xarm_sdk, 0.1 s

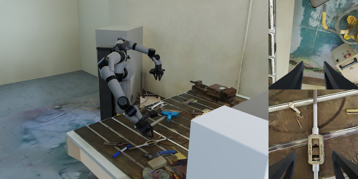R 317 -529 70, 45 34 -83, 61 -79 0, 56. L 268 306 141, 0 -1 -100, -89 45 -1, 31. Base. Camera 492 -1821 822, -19 92 -34, 98 20 0
right.set_servo_cartesian([316.8, -529.2, 70.5, 179.8, -34.2, 38.0])
right.set_gripper_position(530)
left.set_servo_cartesian([268.2, 305.9, 141.0, -179.7, -0.3, -116.7])
left.set_gripper_position(294)
base.move(0.0, 0.0, 0.0)

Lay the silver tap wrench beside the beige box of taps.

right.set_servo_cartesian([315.3, -533.9, 68.8, 179.8, -34.2, 38.0])
right.set_gripper_position(532)
left.set_gripper_position(304)
